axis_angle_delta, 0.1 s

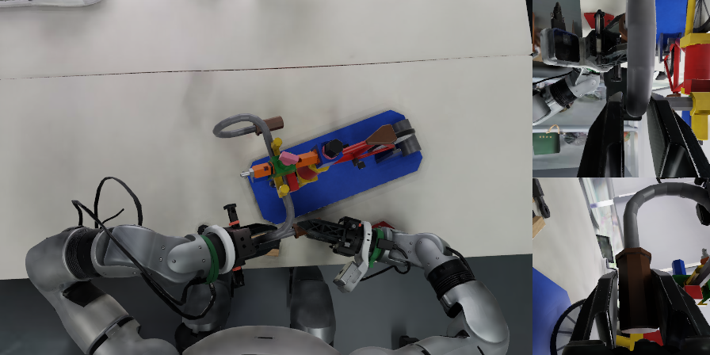R 206 -59 115, 20 97 10, 8 -12 99, 21. L 188 -8 197, 23 -73 -64, 95 32 -2, 12. Camera 176 -7 862, 15 2 -99, 3 -100 -1

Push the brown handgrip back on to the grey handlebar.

right position: -0.2 0.3 0.1; rotation: 0.77 0.31 0.55 0.8; gripper: 0.0
left position: 0.0 0.0 0.0; gripper: 0.0
